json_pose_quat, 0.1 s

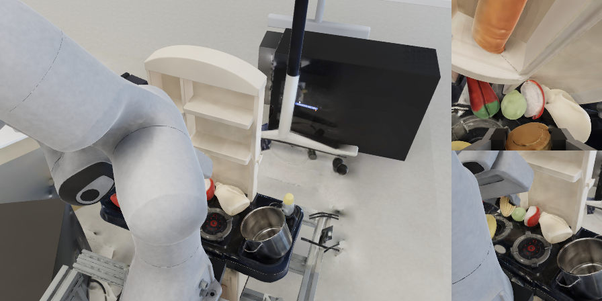R 186 53 77, 41 -37 -83, 4 -90 43, 32. Camera -337 -205 732, 69 21 -70, 29 -96 0
{"arm": {"position": [0.186, 0.053, 0.077], "rotation": [0.210, 0.955, 0.065, 0.199], "gripper": 0.032}}

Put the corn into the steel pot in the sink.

{"arm": {"position": [0.180, 0.098, 0.087], "rotation": [0.193, 0.938, 0.162, 0.236], "gripper": 0.029}}
